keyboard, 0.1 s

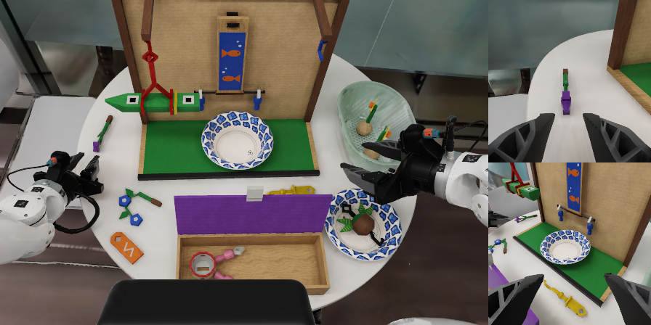R 242 594 399, -61 47 63, 72 0 70, 55. L -315 808 514, 13 37 92, 99 0 -14, 25. Camera 847, 5 84 54, 100 -6 0

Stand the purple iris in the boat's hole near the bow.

L> f3 w9
